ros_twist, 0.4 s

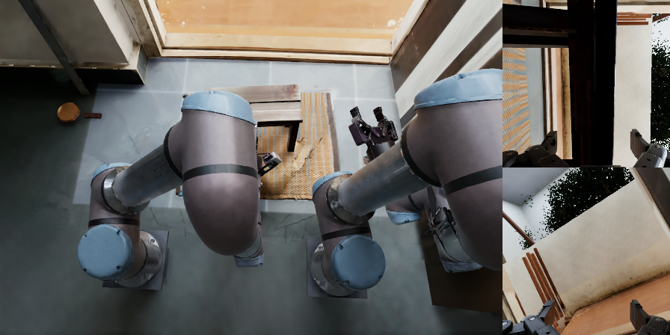R 416 -342 343, 96 29 6, 28 -84 -46, 87. L 433 -37 183, 100 -6 0, 0 -1 100, 87. Camera -49 -50 1170, 32 2 -95, 4 -100 0

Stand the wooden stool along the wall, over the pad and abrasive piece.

right_twist: {linear: {x: 0.000, y: 0.000, z: 0.000}, angular: {x: 0.00, y: 0.00, z: 0.00}}
right_gripper: {position: 0.088}
left_twist: {linear: {x: 0.021, y: 0.001, z: -0.001}, angular: {x: 0.00, y: 0.00, z: 0.03}}
left_gripper: {position: 0.048}
